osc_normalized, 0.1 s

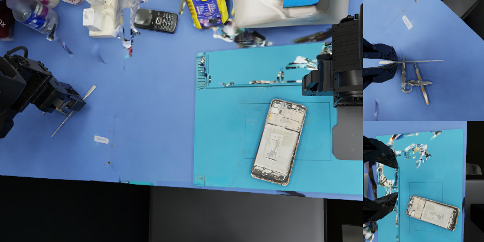R 282 -274 88, 0 0 -100, 0 100 0, 60. L 286 299 15, 0 0 -100, 69 72 0, 6. Camera 156 -204 848, 9 28 -96, 2 -96 -28

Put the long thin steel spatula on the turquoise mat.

[0.000, 0.000, 0.000, 0.000, 0.000, 0.000, -0.26, -0.053, -0.053, 0.014, -0.004, 0.003, -0.001, 1.00]
